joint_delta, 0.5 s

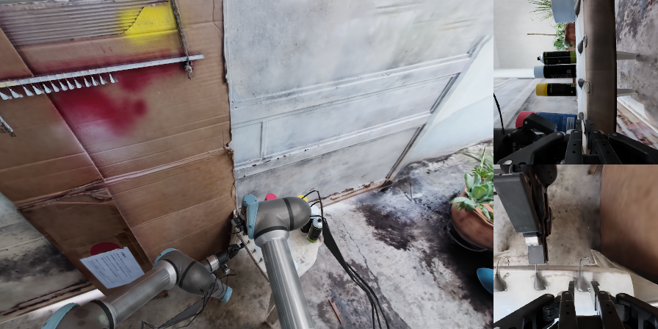R joints 101 -3 65 -150 -84 70, 661 -11 30, -4 10 -99, 86 51 2, 26. L joints 61 41 36 -249 -117 -85, 579 0 19, 56 -82 -13, -6 12 -99, 9. Camera -40 -14 1371, 68 -1 -73, -2 -100 0

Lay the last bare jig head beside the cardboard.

R448394700403466448504 L500514475511500499503
